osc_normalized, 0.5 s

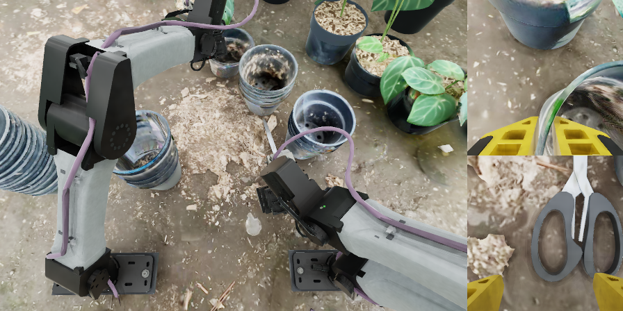R 182 -139 43, 43 8 -90, 27 -96 5, 68. L 585 44 109, 71 2 -70, 15 -98 12, 10. Camera 52 -20 607, 36 -1 -93, -1 -100 0

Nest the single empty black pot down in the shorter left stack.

[-0.001, -0.129, -0.062, 0.016, -0.019, -0.028, -1.00, -0.173, 0.289, 0.186, -0.017, 0.165, -0.278, 0.91]
